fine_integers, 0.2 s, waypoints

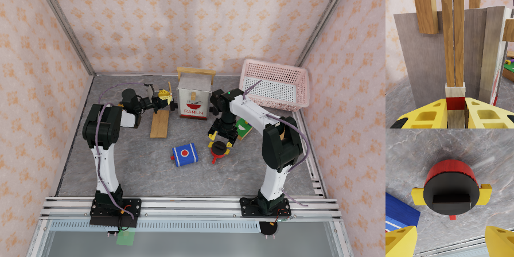R 258 -129 108, -22 10 -97, -46 -89 1, 61. L 469 105 153, 40 -92 1, -92 -40 0, 14. Camera -165 -1 939, 50 -1 -86, 0 -100 1
25793,-12879,10820,-29850,7307,3637,6095,46861,10497,15262,14948,-9841,15070,1421

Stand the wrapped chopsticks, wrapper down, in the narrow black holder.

25775,-12878,10843,-29842,7304,3625,6118,47045,10500,15076,14786,-9920,15133,870
